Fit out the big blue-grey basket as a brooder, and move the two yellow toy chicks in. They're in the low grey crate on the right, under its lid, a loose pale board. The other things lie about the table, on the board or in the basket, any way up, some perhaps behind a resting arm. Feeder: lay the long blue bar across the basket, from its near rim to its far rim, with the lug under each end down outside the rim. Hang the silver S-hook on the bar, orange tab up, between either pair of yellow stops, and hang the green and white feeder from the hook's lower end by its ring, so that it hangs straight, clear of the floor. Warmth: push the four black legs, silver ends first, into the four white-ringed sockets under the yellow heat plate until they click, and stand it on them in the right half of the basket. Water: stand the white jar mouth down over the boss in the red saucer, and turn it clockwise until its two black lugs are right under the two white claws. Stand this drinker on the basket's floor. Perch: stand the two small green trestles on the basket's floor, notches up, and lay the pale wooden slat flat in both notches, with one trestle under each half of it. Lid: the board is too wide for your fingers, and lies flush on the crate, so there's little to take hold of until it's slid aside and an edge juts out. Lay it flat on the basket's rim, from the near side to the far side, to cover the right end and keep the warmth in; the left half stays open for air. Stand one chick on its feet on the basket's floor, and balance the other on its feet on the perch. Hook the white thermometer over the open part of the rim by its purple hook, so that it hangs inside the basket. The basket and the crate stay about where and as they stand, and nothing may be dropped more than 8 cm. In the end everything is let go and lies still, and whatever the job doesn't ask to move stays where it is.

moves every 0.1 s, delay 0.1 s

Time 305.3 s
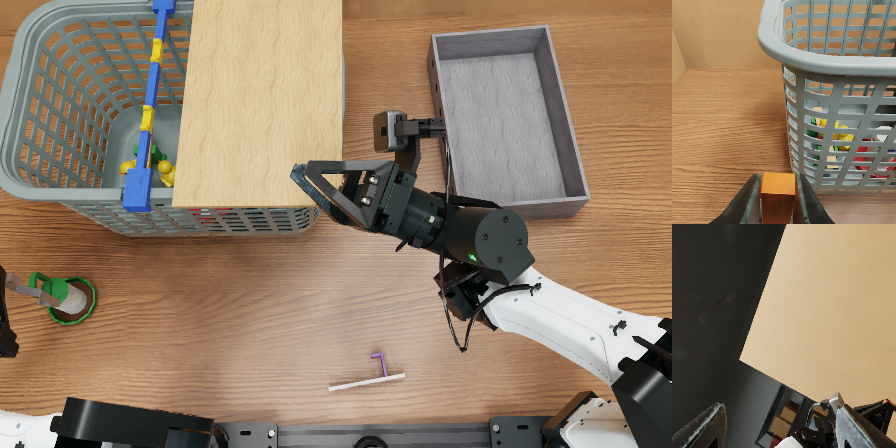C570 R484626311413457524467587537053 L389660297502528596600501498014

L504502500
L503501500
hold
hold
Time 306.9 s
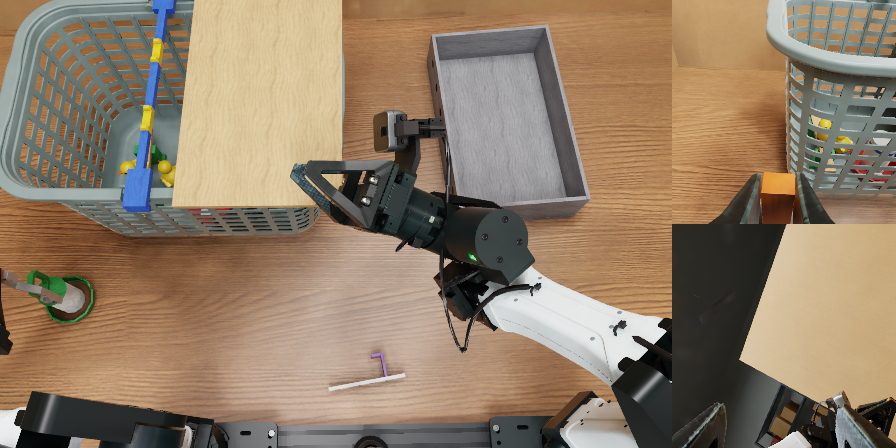C570 R484626311413457524467587537053 L386662298504527596600495497014

L480495498501499504490
L484495497501499504490
L487493497501499504490
L488491497501499504490
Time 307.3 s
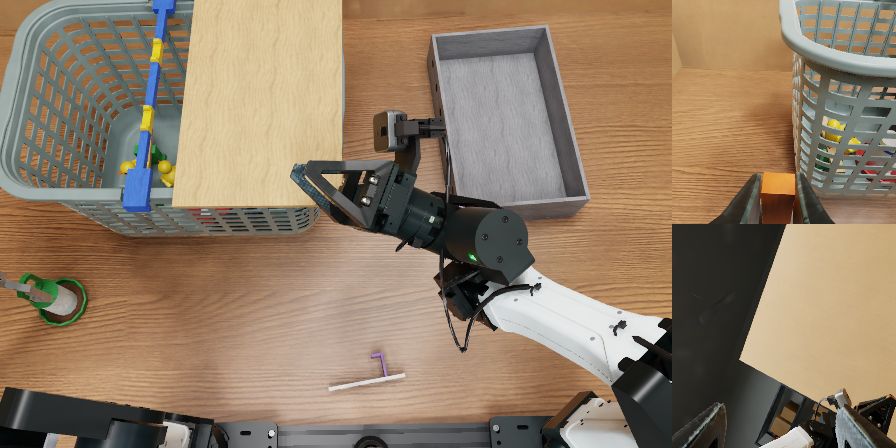C570 R484626311413457524467587537053 L382662298505528596600496496014

L490486497501499504490
L491481497501499504490
L492474496501499505490
L494470496501499505490
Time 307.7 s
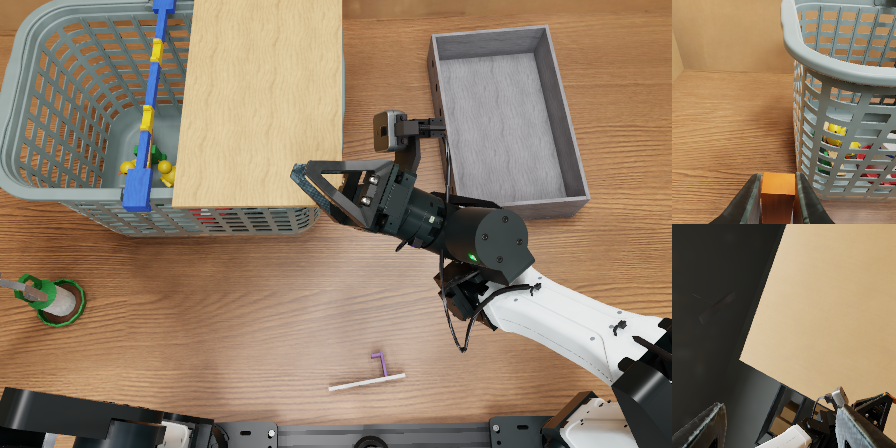C570 R484626311413457524467587537053 L382659298505528596600496496014

L495466497501499505490
L497464497501499505490
L499462498501499506490
L500462498501499505490
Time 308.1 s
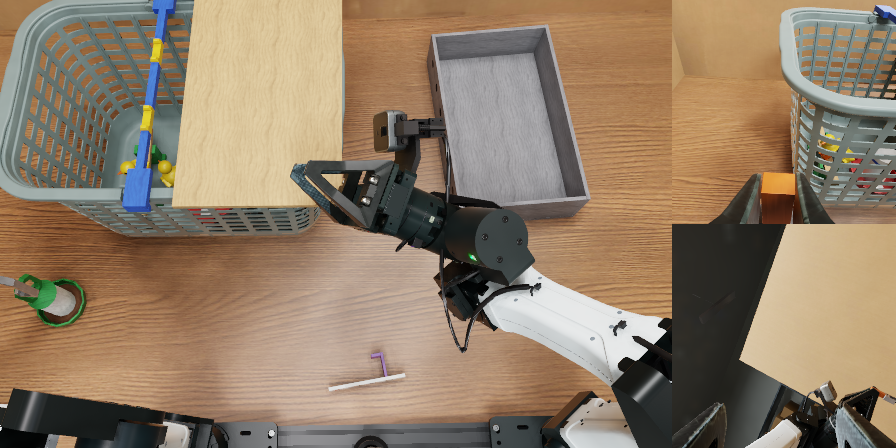C570 R484626311413457524467587537053 L382651298505528596600495496014

L499469498501499504490
L497475499501499504490
L497483499
L497487499
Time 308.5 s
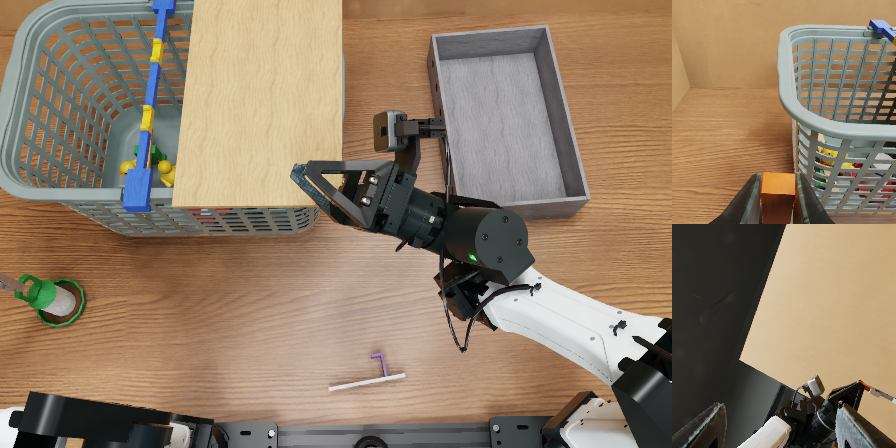C570 R484626311413457524467587537053 L383644298504527596600498496014

L498489498
L498490498
L498489498
L498489498
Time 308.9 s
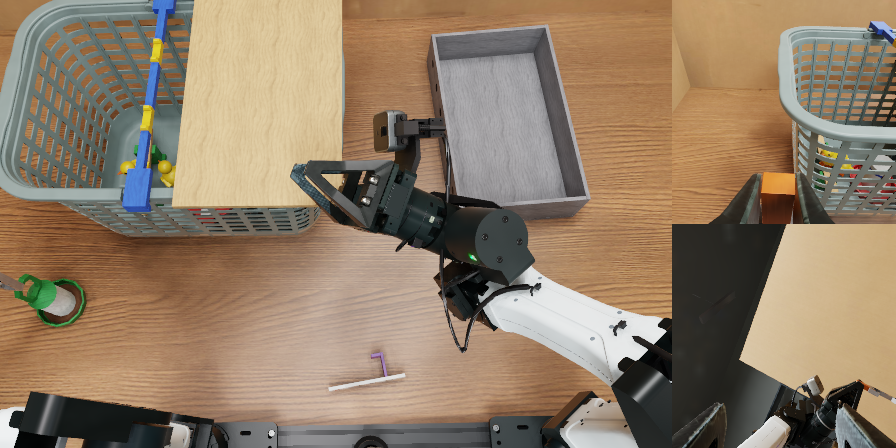C570 R484626311413457524467587537053 L383644298504527596600498497014

L498491499
L498495499
L498498499
L499499499
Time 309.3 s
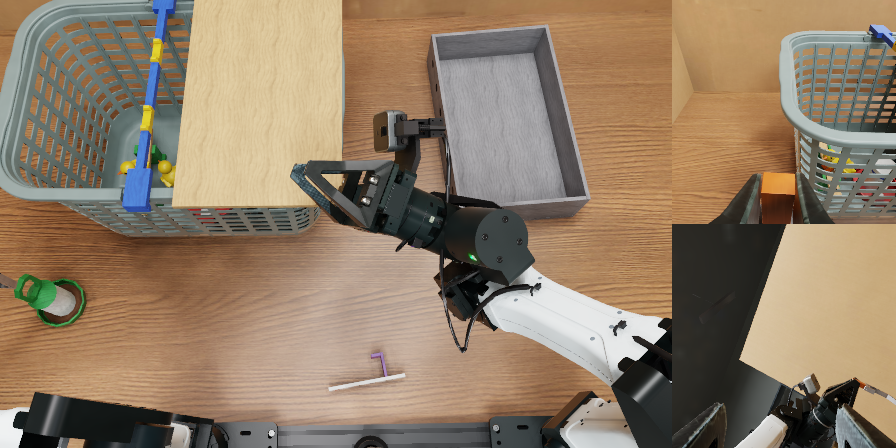C570 R484626311413457524467587537053 L382642298503527596600500497014

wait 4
L504508502499501499490
L509516504499502499490
L515527507499503498490
L521537509498503496490
L520541508498503495490
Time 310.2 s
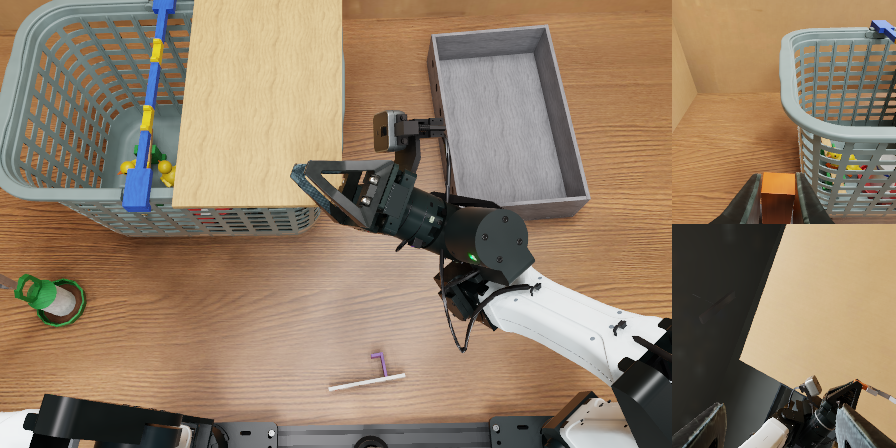C570 R484626311413457524467587537053 L384644298503526596600504496014

L516542506498502494490
L508540504498501495490
L504539503498501494490
L502529503498501495490
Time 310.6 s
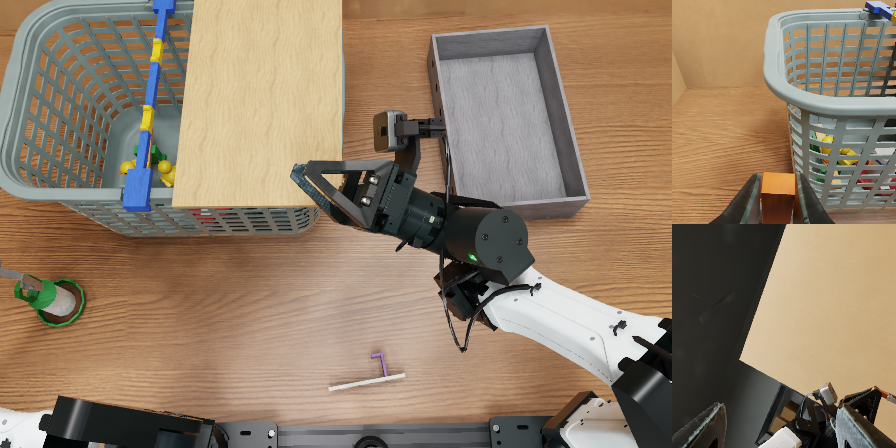C570 R484626311413457524467587537053 L386654300504526597600504495014

L501522502498501495490
L501519502498501496490
L502517502498501496490
L503517502498501496490
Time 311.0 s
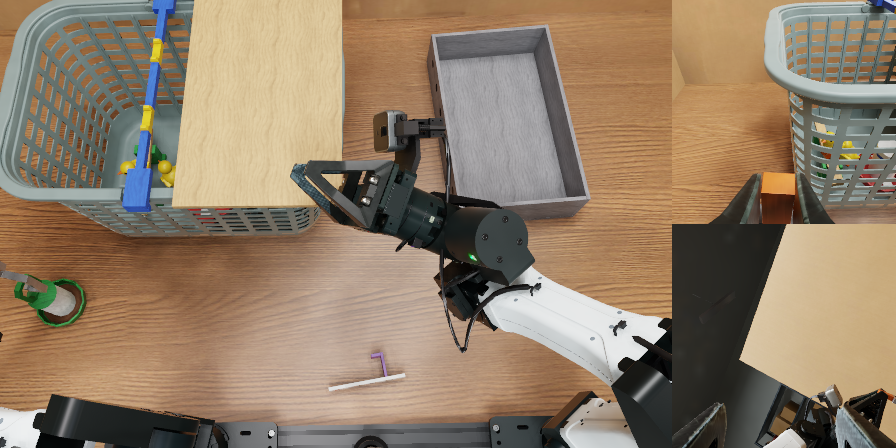C570 R484626311413457524467587537053 L386656300504526597600503495014

L503517502498501496490
L503517502498501496490
L503517502498501496490
L502514502498501496490
L502509502
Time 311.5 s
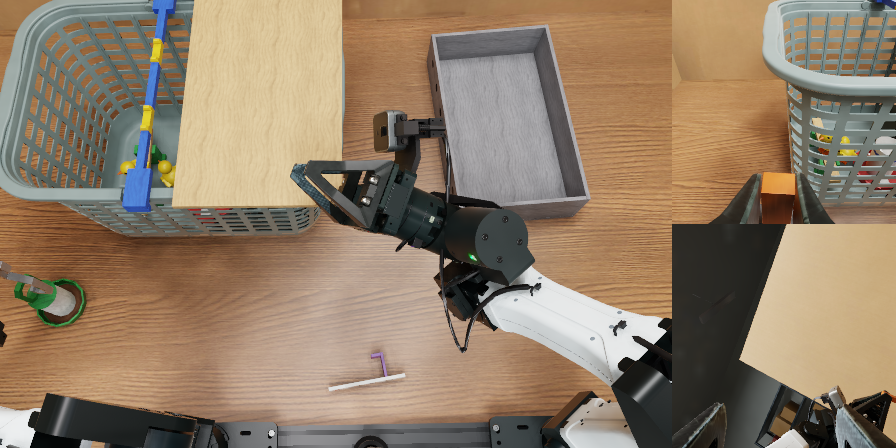C570 R484626311413457524467587537053 L386658300505526596600500495014

L501505501
L501503501
hold
hold
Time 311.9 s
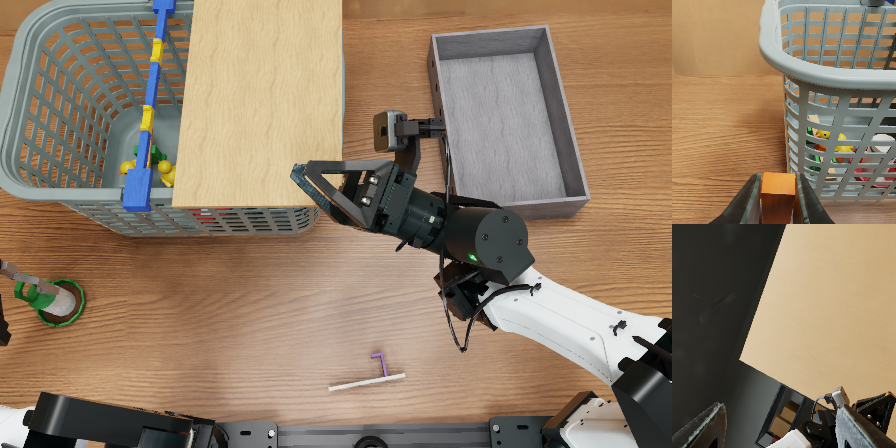C570 R484626311413457524467587537053 L387660300506527596600499494014

hold
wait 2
L496496500501500501490
L492492500501499502490
L486492500
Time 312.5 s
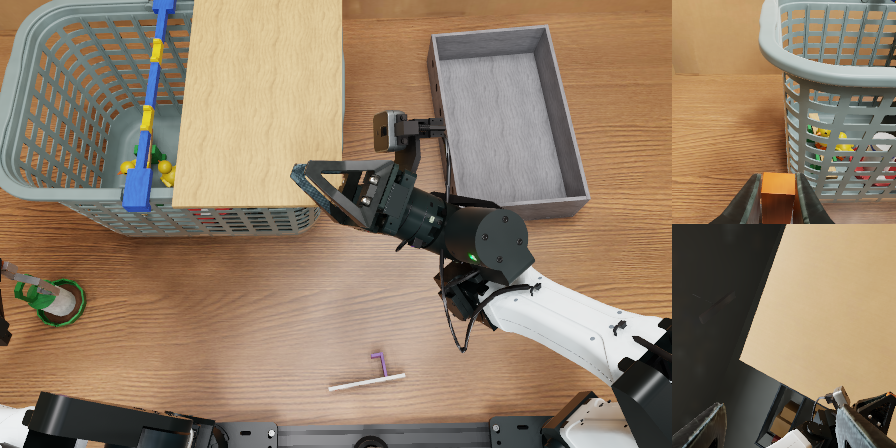C570 R484626311413457524467587537053 L387660300506527596600499494014

L481491500
L477490500
L476489499502500503490
L478489499502500503490
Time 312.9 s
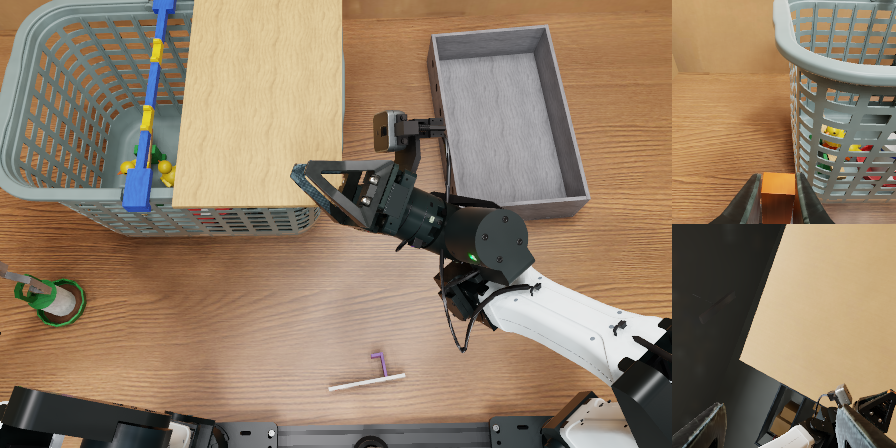C570 R484626311413457524467587537053 L382661301506528596600498494014

L478489499502500503490
L483488498502499503490
L486488497502499504490
L490486496502499503490
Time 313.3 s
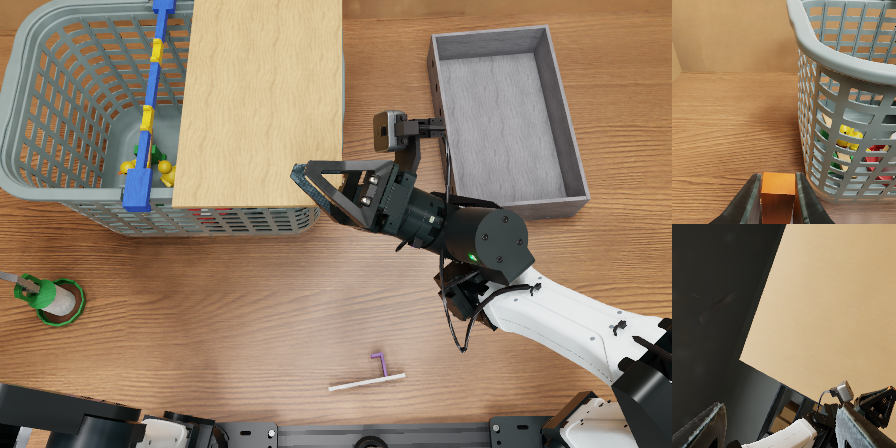C570 R484626311413457524467587537053 L378661302507528596600498493014

L491485496502499503490
L493479496503499504490
L494474497503499504490
L495467496503499505490
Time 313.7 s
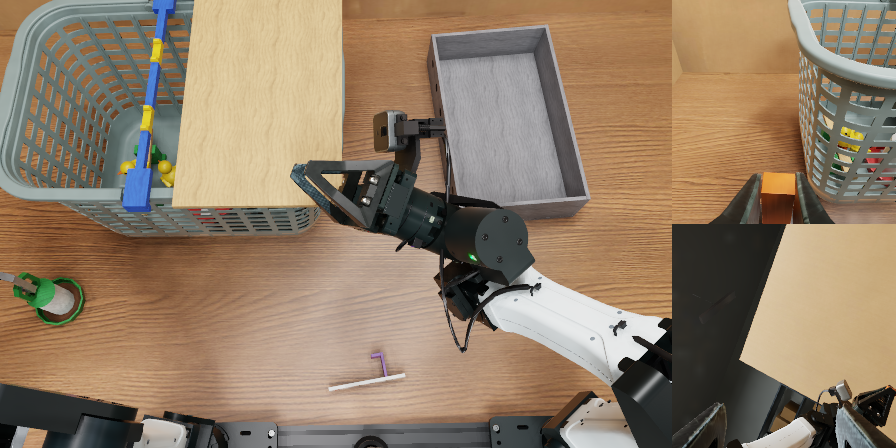C570 R484626311413457524467587537053 L377660302507528596600498493014

L497462496503499505490
L499460496503499505490
L502458497503499504490
L504457497502499504490
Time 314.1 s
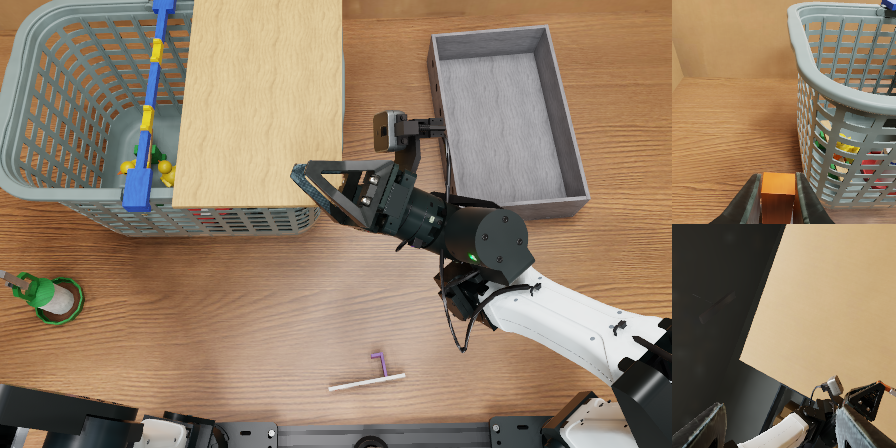C570 R484626311413457524467587537053 L378654302508528596600496493014

L504456497502499504490
L503462497502499505490
L502469498502499505490
L502476498502499505490
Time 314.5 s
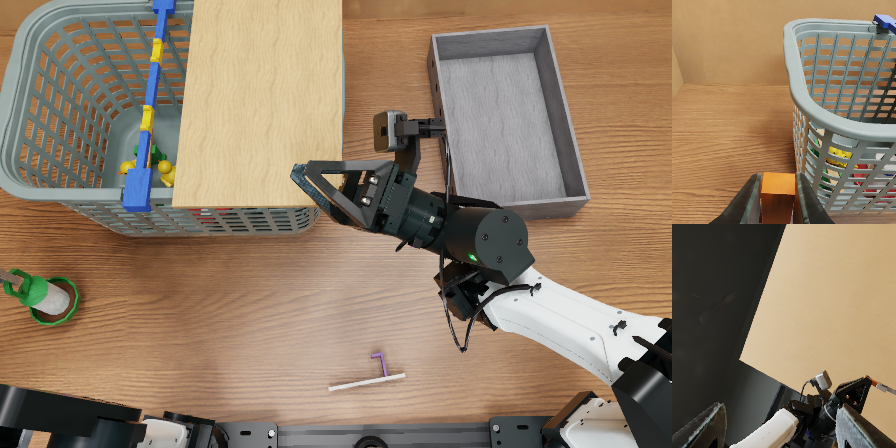C570 R484626311413457524467587537053 L378647302508529595600496493014

L502479498502499504490
L502480497503499504490
L502480497503499504490
L502480498503499504490
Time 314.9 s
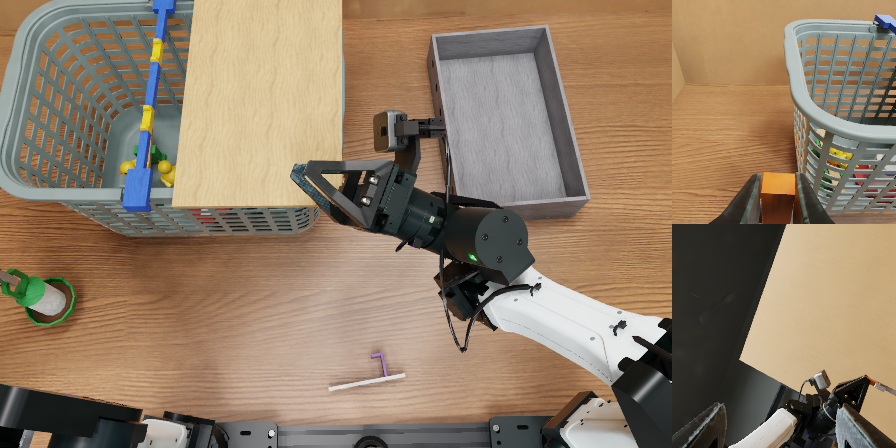C570 R484626311413457524467587537053 L378647302507529595600496493014

L502480498503499504490
L501482498503499503490
L500487498
L499494499
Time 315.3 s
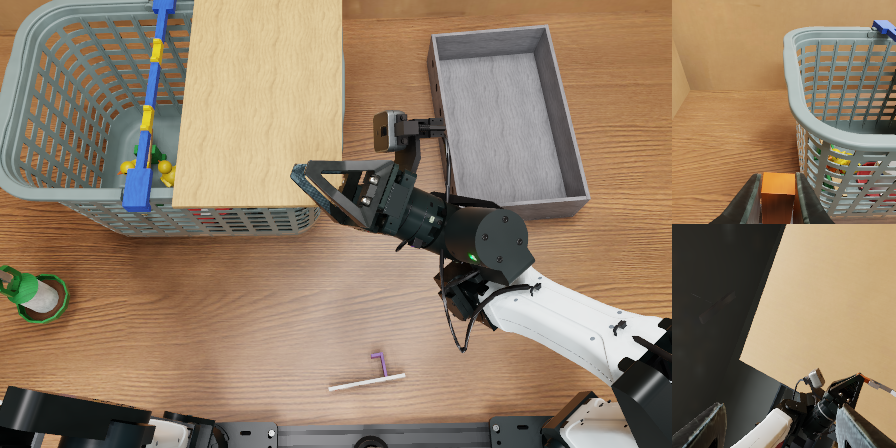C570 R484626311413457524467587537053 L379643301506528596600500494014

L499498500
hold
hold
hold
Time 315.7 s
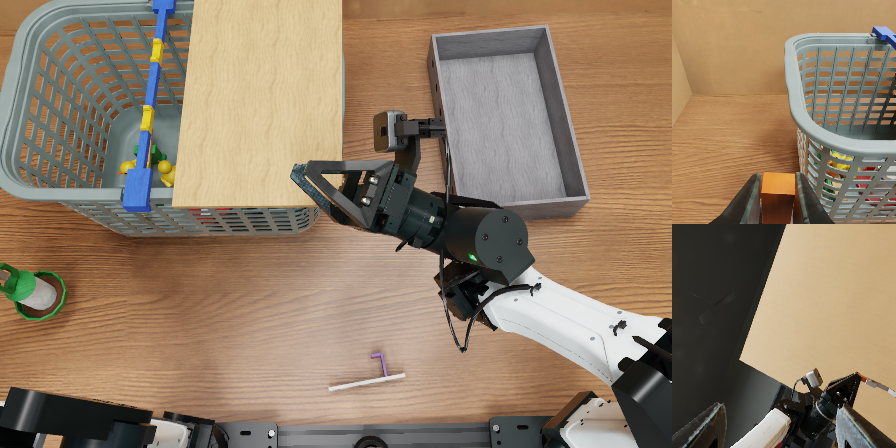C570 R484626311413457524467587537053 L379641301506527596600500494014

hold
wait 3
L495498499500499501490
L491495498501498501490
L484489498502496501490
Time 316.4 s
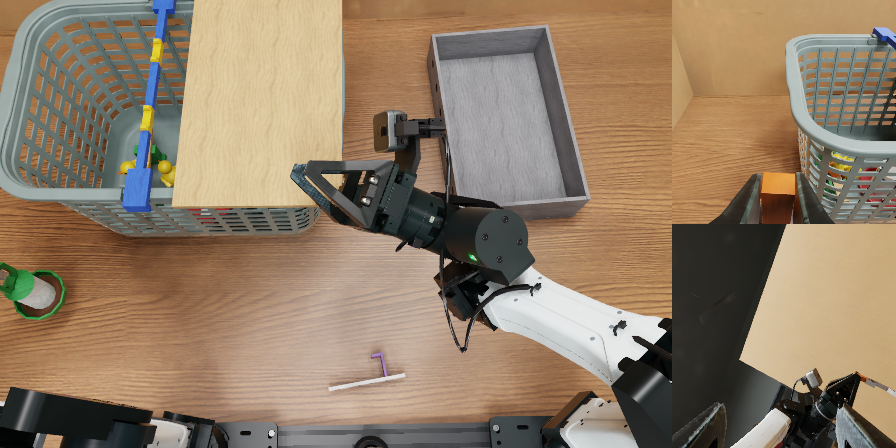C570 R484626311413457524467587537053 L378641301505527596600501495014

L480484498503494500490
L475477497505492498490
L472471495506490495490
L472461493508489492490
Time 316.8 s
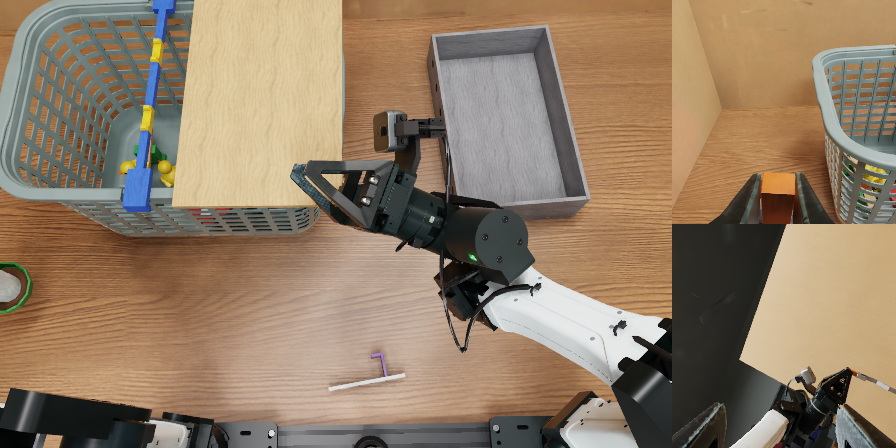C570 R484626311413457524467587537053 L370635300496522598600509502014

L473454492509489491490
L478449491511490489490
L482446490512491488490
L490445490512492486490
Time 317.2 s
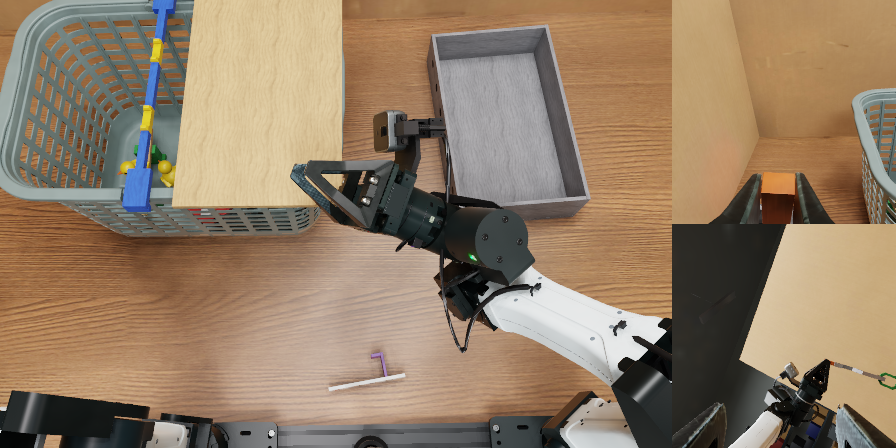C570 R484626311413457524467587537053 L361618297486510599598514513014

L495443490512494486490
L502441491513495488490
L507440492513496489490
L514442494513498487490
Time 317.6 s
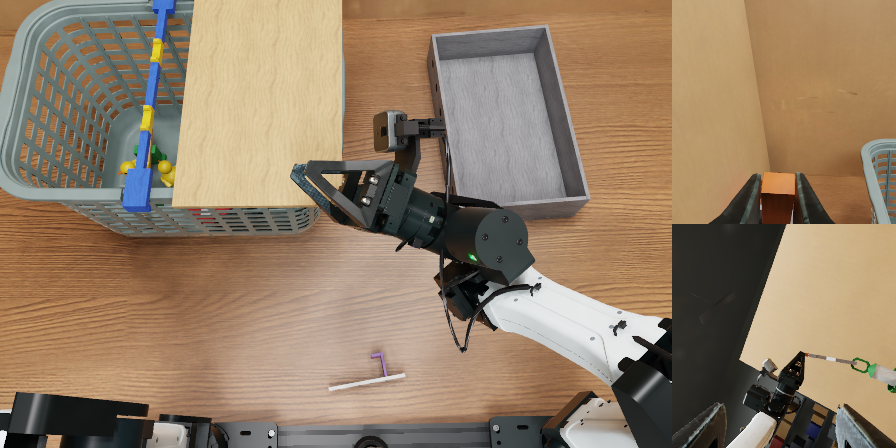C570 R484626311413457524467587537053 L360597294483496599598512517014

L518442494514499488490
L524444497514501488490
L529446499514503487490
L533450502514505488490
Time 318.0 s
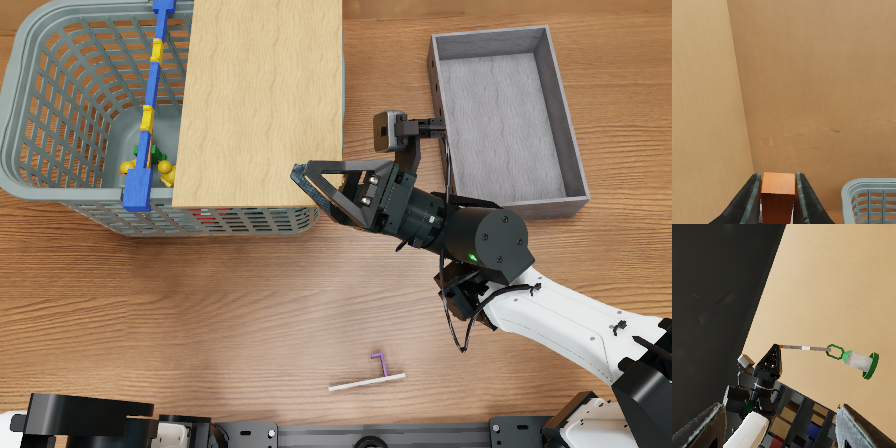C570 R484626311413457524467587537053 L370580293489487599599511512014

L537452505515507489490
L540454507515509489490
L543455510516512490490
L544455513518513491490
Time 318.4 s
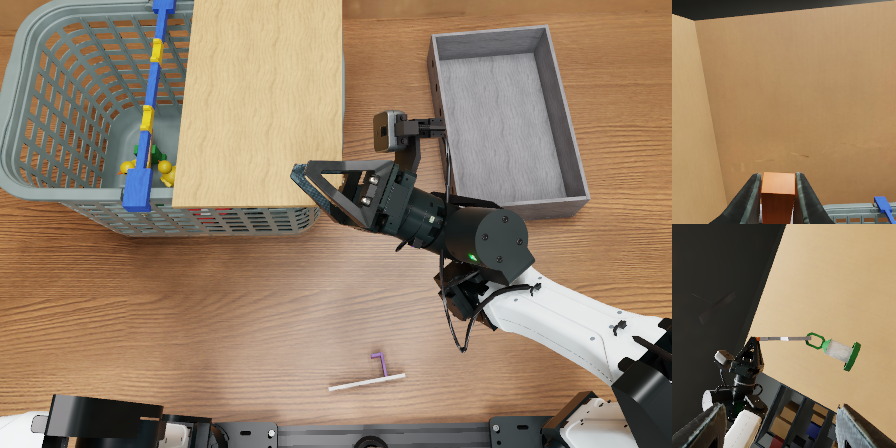C570 R484626311413457524467587537053 L385568295500482598599511502014

L544454514520514491490
L540453517522514492490
L537453519524513493490
L528457523524509492490
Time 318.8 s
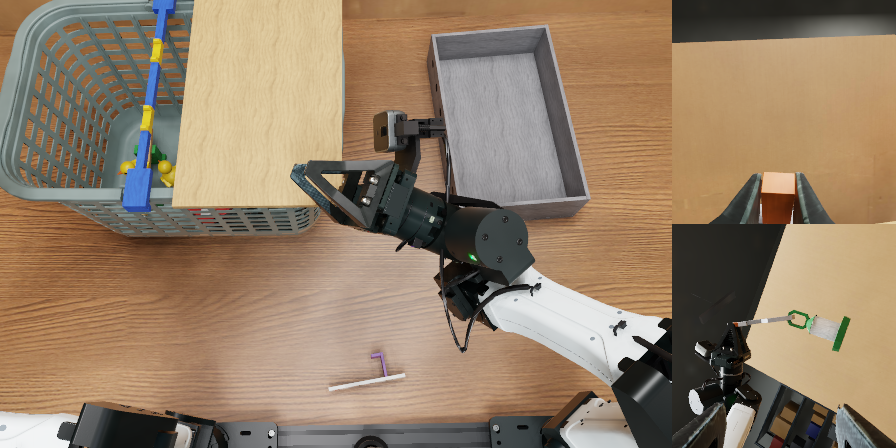C570 R484626311413457524467587537053 L402559303518473594598507483014

L519461526524505491490
L506471533522498492490
L496480538519492492490
L481500547512486492490
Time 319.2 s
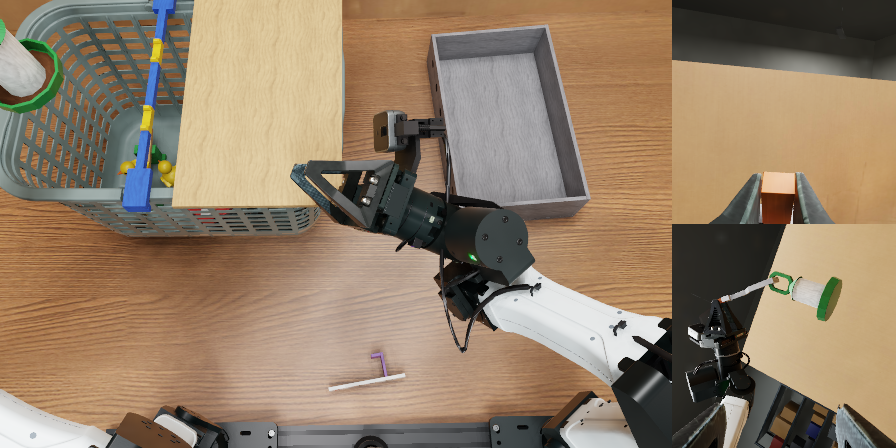C570 R484626311413457524467587537053 L410555313526463589595496470014

L471517555506481493490
L467529556500478494490
L464540558494477495490
L465548555490478497490
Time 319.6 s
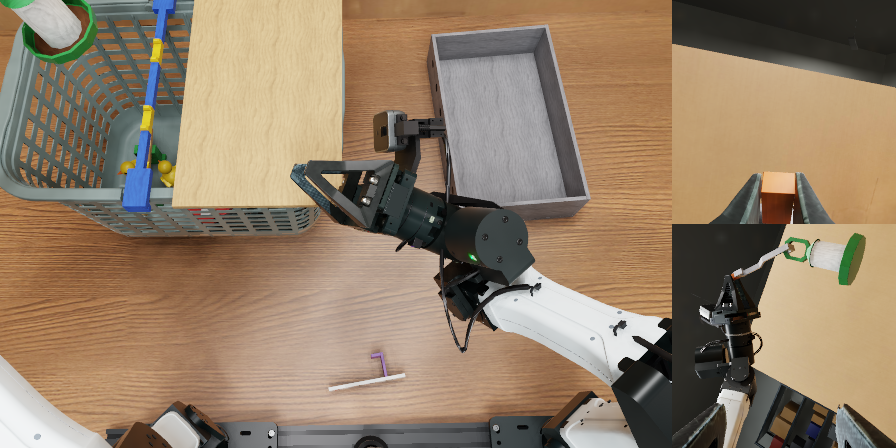C570 R484626311413457524467587537053 L411561329519463591596488475014

L469551552488479499490
L475555549486480501490
L480558547484482503490
L484562544483483504490
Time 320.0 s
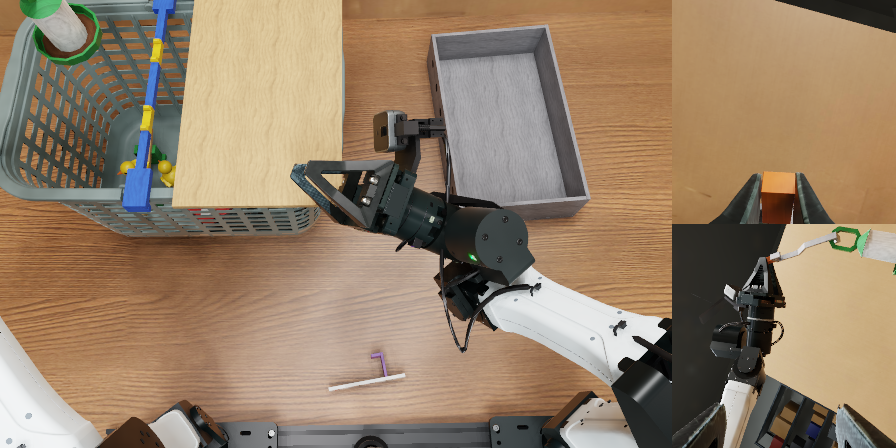C570 R484626311413457524467587537053 L408575343508477597598482488014

L488564542481485506490
L493565540480487507490
L497564538479488509490
L504558536481491511490
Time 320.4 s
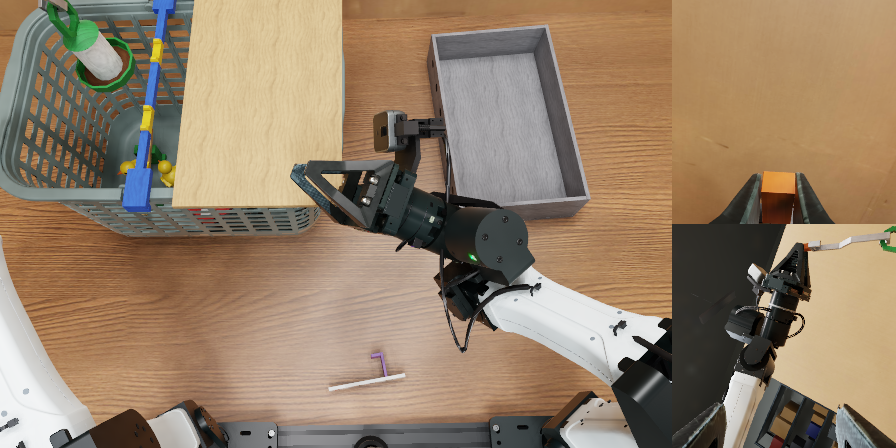C570 R484626311413457524467587537053 L409592354503497600599484497014

L509552534482493512490
L513554532482495512490
L515557529483496511490
L516550525487497511490
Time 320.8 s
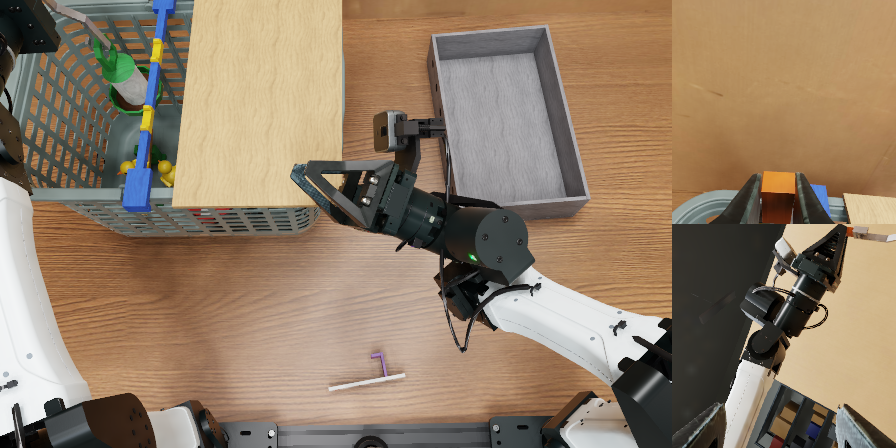C570 R484626311413457524467587537053 L416610363503518598600491498014

L516548521490497510490
L513549516492497508490
L512548512493497506490
L508549508494496504490
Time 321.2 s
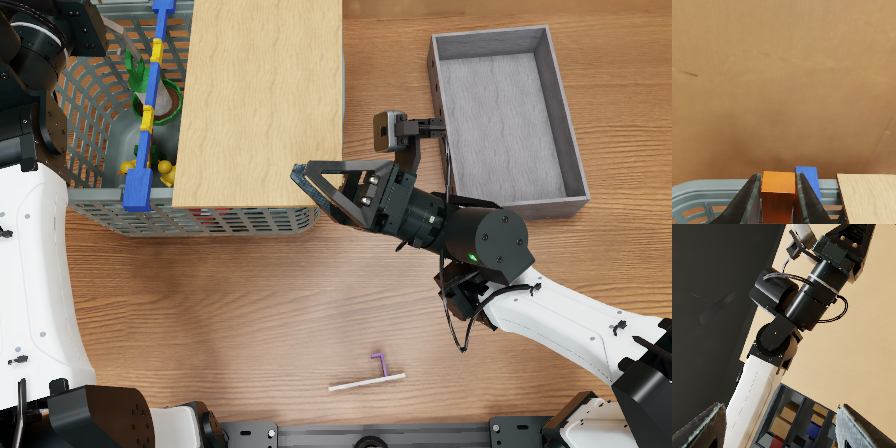C570 R484626311413457524467587537053 L424620368505524597600497495014

L506548504495495503490
L503542500496495503490
L503535497497495503490
L502522496499495503490
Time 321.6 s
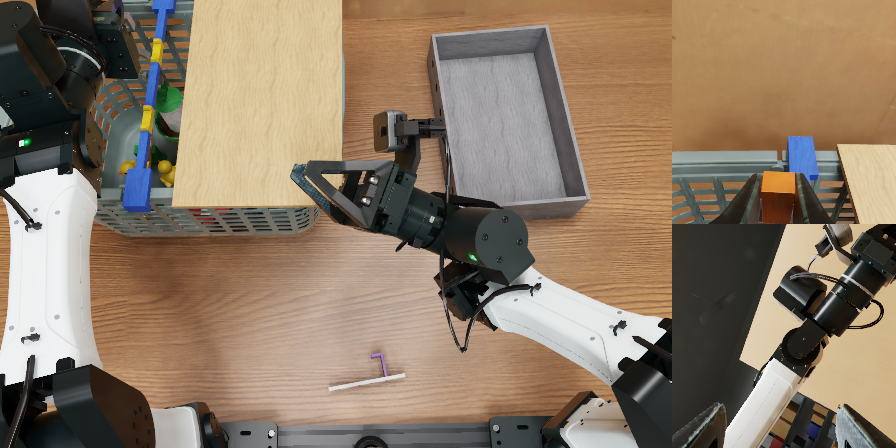C570 R484626311413457524467587537053 L427634370506528596600497495014

L502515496500495503490
L501508496501495502490
L500506497500495502490
L499505497500495502490
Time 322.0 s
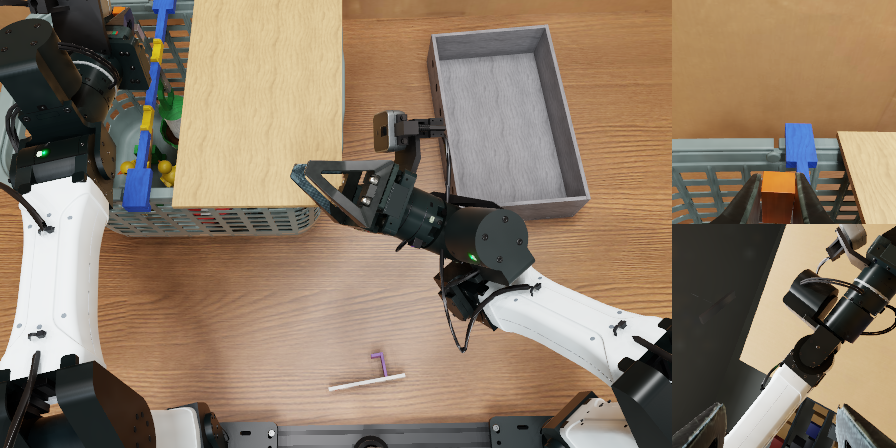C570 R484626311413457524467587537053 L428638369505527596600498495014

L499505497500496502490
L499505497499496502490
L499505497499496502490
L498503498499496502490
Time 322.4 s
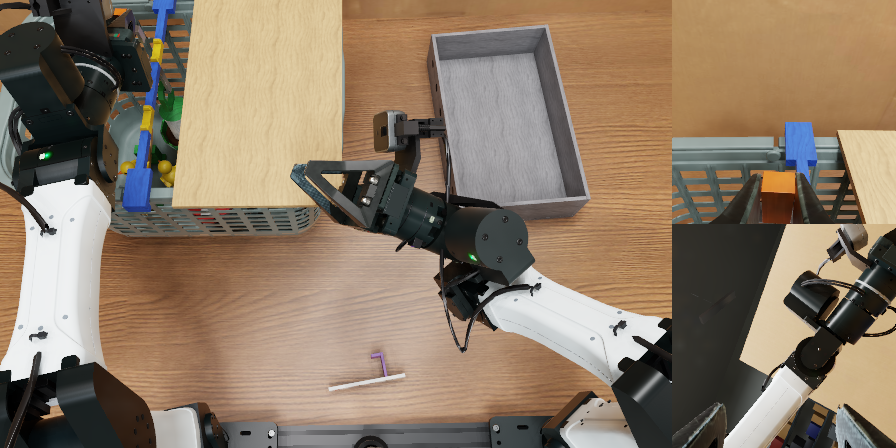C570 R484626311413457524467587537053 L428638369505527596600499496014

L498503498499497502490
L497502499
L499502500
hold
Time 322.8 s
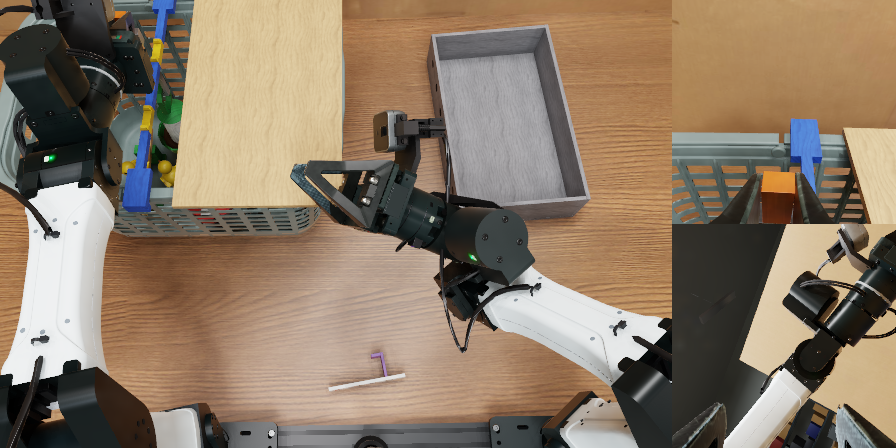C570 R484626311413457524467587537053 L428638369501527596600500499014

hold
hold
L503501500
L506501500
L511502500
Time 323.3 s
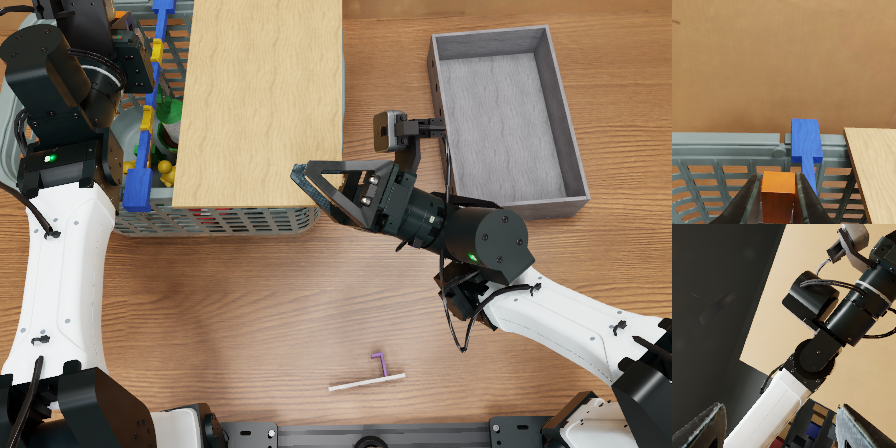C570 R484626311413457524467587537053 L428639369501527596600500499014

L514503499
L513502499
L510501499
L504500500
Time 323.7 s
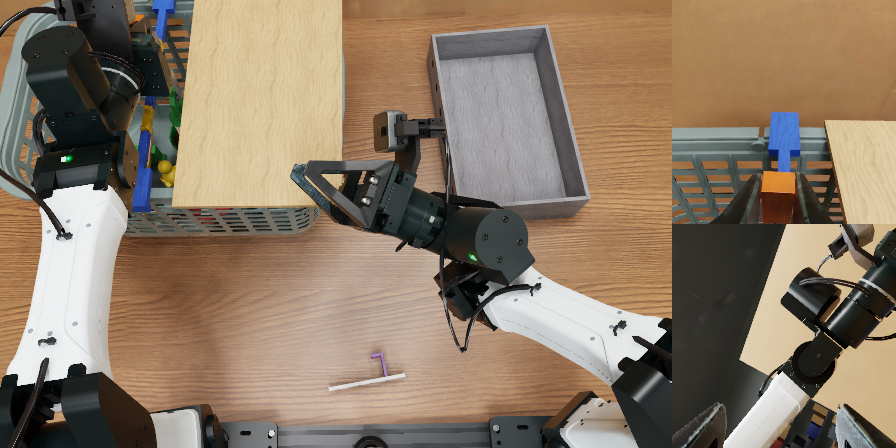C570 R484626311413457524467587537053 L433640369502529596600501497014

L501500500
L499504501
L499508501
L498512501
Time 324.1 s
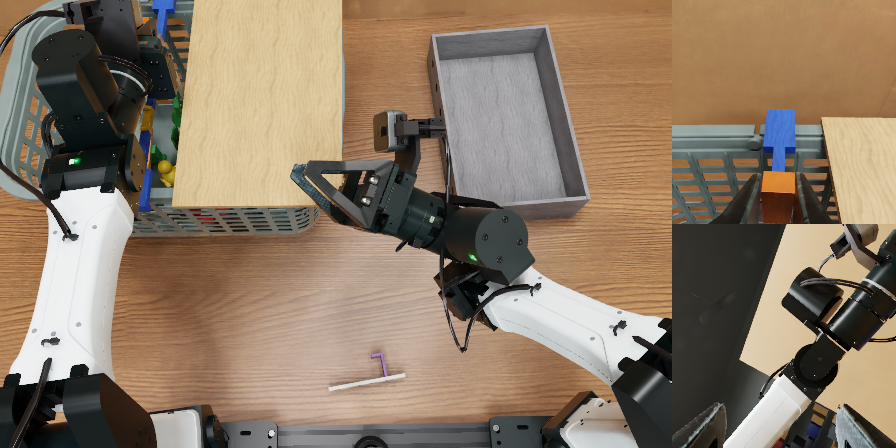C570 R484626311413457524467587537053 L434641369501528596600502498014

L498515501
L498513502
L497511502499499498490
L498504501
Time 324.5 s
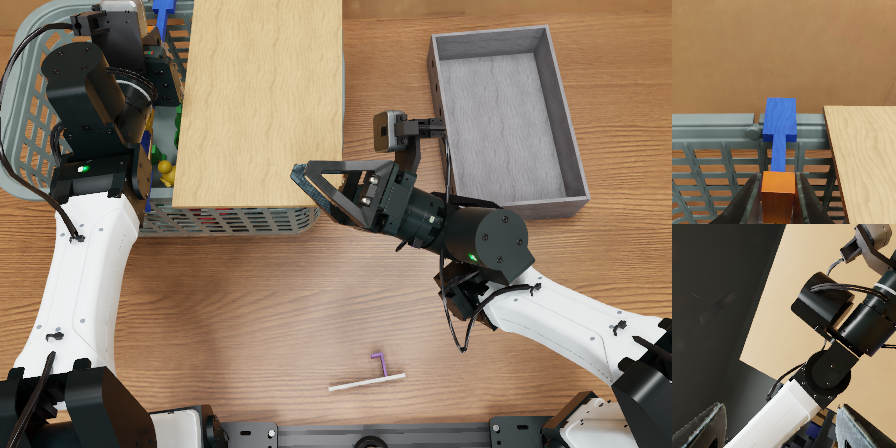C570 R484626311413457524467587537053 L434645368501528596600502498014

L499501501500499498490
hold
hold
hold
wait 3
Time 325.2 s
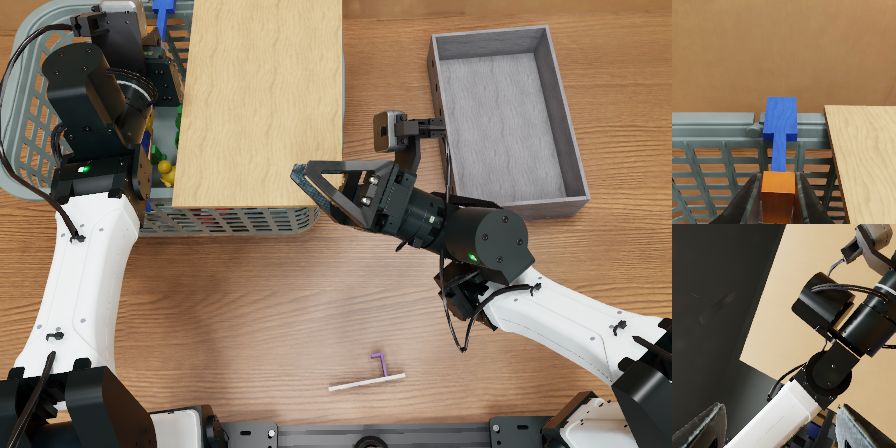C570 R484626311413457524467587537053 L434645368501528596600501499014

hold
hold
hold
hold
